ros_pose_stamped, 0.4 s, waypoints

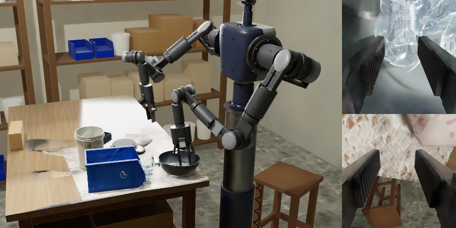R 403 -229 154, -15 -1 -99, 18 -98 -2, 38. L 338 95 34, -13 6 -99, 94 -32 -14, 36. Camera 973 1687 908, -31 -89 -34, -94 33 0
right_pose: {position: {x: 0.4034, y: -0.2292, z: 0.1539}, orientation: {x: -0.993, y: -0.093, z: 0.073, w: 0.002}}
right_gripper: {position: 0.0377}
left_pose: {position: {x: 0.3377, y: 0.0951, z: 0.0338}, orientation: {x: -0.812, y: -0.579, z: 0.036, w: 0.060}}
left_gripper: {position: 0.0359}

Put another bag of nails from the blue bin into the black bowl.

right_pose: {position: {x: 0.4034, y: -0.2292, z: 0.1539}, orientation: {x: -0.993, y: -0.093, z: 0.073, w: 0.001}}
right_gripper: {position: 0.0395}
left_pose: {position: {x: 0.3372, y: 0.0946, z: 0.0393}, orientation: {x: -0.812, y: -0.579, z: 0.034, w: 0.061}}
left_gripper: {position: 0.0392}
